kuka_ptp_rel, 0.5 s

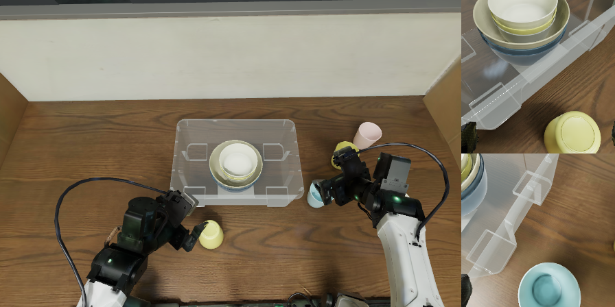R joints -17 71 54 -36 -29 -34, 329 -268 189, 63 30 -71, 43 -90 0, 92. L joints -20 47 34 -27 20 14, 239 111 175, 57 -54 -61, -68 -74 2, 92. Camera 21 20 883, 49 -2 -87, -3 -100 1

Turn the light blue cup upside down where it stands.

R: PTP_REL {A1 2.03, A2 1.11, A3 -10.05, A4 12.23, A5 5.78, A6 5.97}
R: GRIP(92.7)
L: PTP_REL {A1 12.15, A2 5.31, A3 13.96, A4 -11.97, A5 3.35, A6 4.47}
L: GRIP(92.6)
